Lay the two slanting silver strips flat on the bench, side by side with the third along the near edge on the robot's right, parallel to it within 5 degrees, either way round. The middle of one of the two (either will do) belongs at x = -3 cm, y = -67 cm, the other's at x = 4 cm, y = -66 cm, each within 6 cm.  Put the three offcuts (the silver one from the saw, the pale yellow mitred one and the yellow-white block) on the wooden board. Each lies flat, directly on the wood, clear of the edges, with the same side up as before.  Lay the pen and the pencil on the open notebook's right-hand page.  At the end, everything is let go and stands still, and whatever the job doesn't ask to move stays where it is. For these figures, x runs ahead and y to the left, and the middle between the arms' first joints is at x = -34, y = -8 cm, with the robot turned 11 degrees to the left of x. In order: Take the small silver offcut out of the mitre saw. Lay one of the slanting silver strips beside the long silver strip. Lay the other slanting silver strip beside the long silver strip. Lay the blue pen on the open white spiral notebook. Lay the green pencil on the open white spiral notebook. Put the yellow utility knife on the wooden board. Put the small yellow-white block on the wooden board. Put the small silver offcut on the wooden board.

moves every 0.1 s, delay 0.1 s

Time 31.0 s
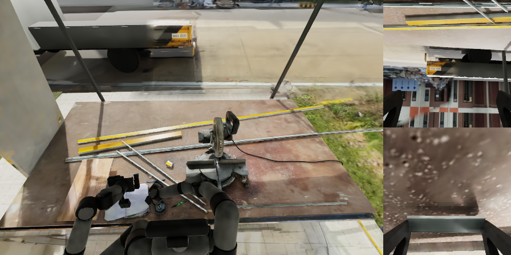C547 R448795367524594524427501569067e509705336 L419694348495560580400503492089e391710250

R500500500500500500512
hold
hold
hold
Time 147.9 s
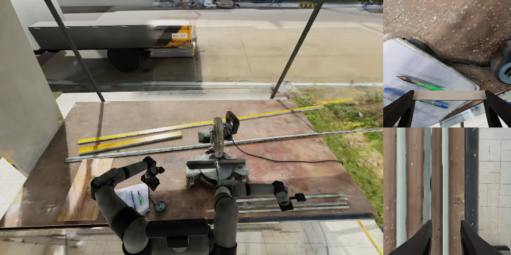C547 R641772334548588501503500400026e539716334 L429769364488598487576500435065e405669321

L462492499500496500500
L472493499500497501500
L474495499500498500500
L469496499500498499500
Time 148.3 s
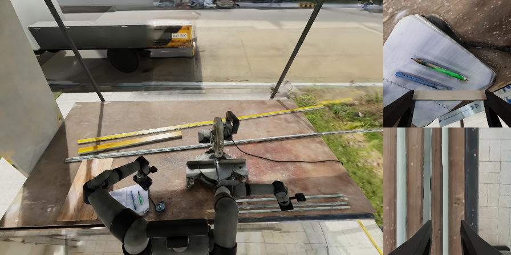C547 R641772334548588501503500400026e539716334 L418767363489598486578500437065e402665316

L460495498500496500500
L471496499501496501500
L473496500501497501500
L468496498500497500500
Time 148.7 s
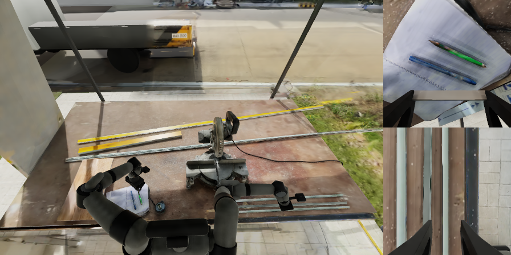C547 R641772334548588501503500400026e539716334 L407766362490598486580499440065e399663311

L460495497500496500500e489498485
L469496498501496501500e490500488
L474497497500496500500
L472499494499497499500
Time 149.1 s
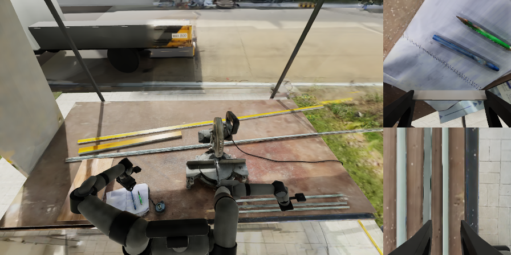C547 R641772334548588501503500400026e539716334 L394764361490598486582500443065e396661307

L461497494500496500500
L469497493500496501500
L472495495501497501500
L470495495500497500500
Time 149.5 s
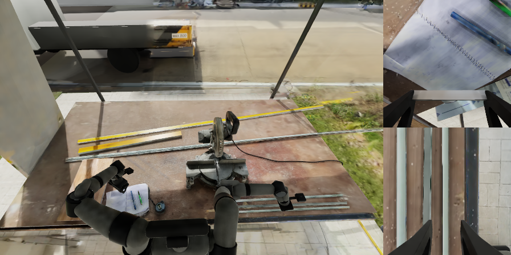C547 R641772334548588501503500400026e539716334 L383764358491598485584500446065e395660303

L461495492500496500500
L470496493500496501500e492502489
L473496492500496501500e492502489
L472498489500496499500
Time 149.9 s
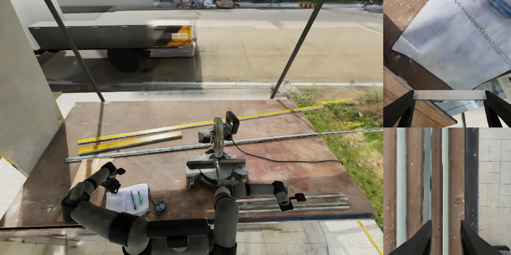C547 R641772334548588501503500400026e539716334 L371762356491599486586501449065e393660300

L465499485499496499500
L470498489499496501500
L474499489499497501500
L472500487500497500500
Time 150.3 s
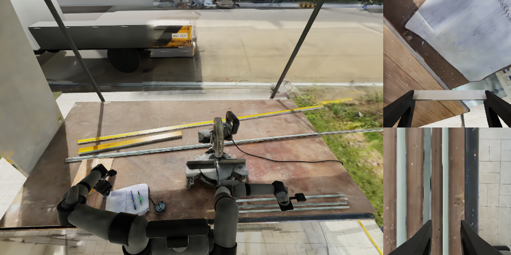C547 R641772334548588501503500400026e539716334 L360761352492599485588500452065e391660297

L463498484500496500500
L471498486499496500500
L474501489499496500500
L472504490500497500500
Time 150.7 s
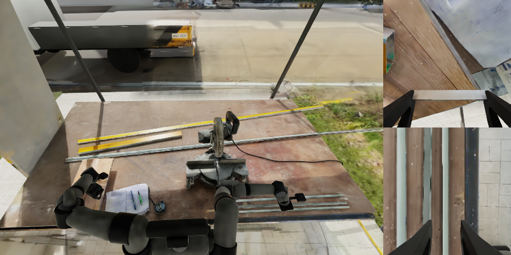C547 R641772334548588501503500400026e539716334 L349760346492598484590500456065e390660295

L465503487500496500500
L477503491500497500500
L484510494e495511500
L490517498500499500500e495515503
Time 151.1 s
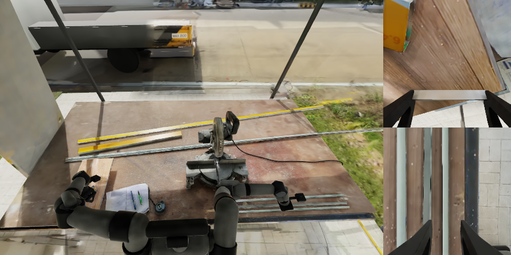C547 R641772334548588501503500400026e539716334 L339762343492598484591501459065e390663296

L492521494
L491519492499498499500
L492512498
L497510502
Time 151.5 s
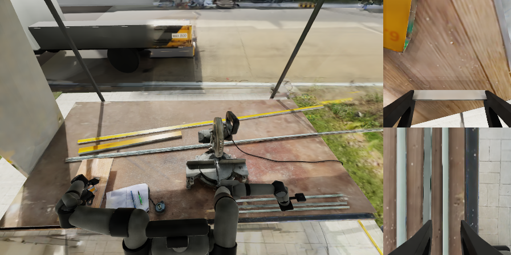C547 R641772334548588501503500400026e539716334 L335768340493598483592499460065e388668297

L498509502
L498508502
L499507503
L501508503
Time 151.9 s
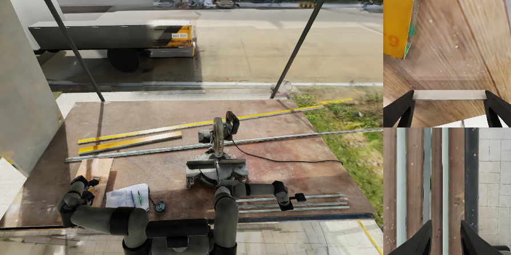C547 R641772334548588501503500400026e539716334 L334771340494598483592499460065e388670298

L501508503
L500505502
L500502503
L500501503
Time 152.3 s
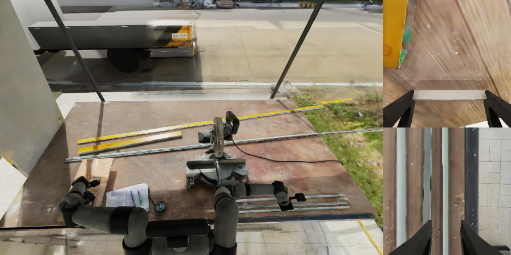C547 R641772334548588501503500400026e539716334 L334773340494598483592499460065e388671299

L500501503
L500501503
L500501503
L501501502
hold
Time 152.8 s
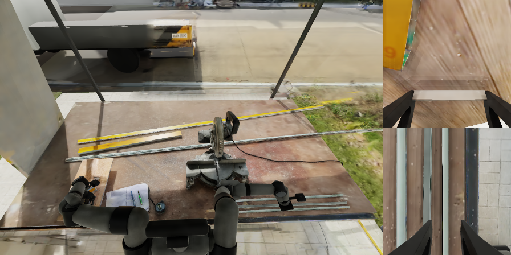C547 R641772334548588501503500400026e539716334 L334773340493598484592499460065e388672299

hold
hold
L500500500500499500516
L500500500500499500516
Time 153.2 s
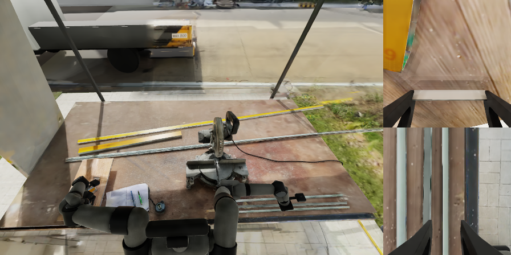C547 R641772334548588501503500400026e539716334 L334774341494599484592499460067e388672299

L500500500500500501511
hold
hold
hold
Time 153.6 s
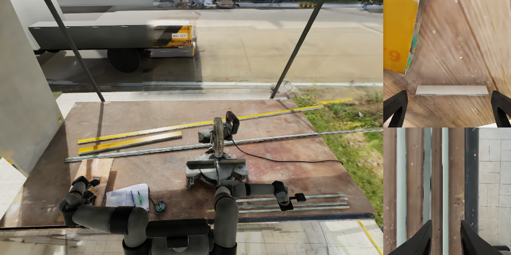C547 R641772334548588501503500400026e539716334 L334774341493599485592500460079e388671299

L500482499
L500464499
L496451501
L492449499
L496471497
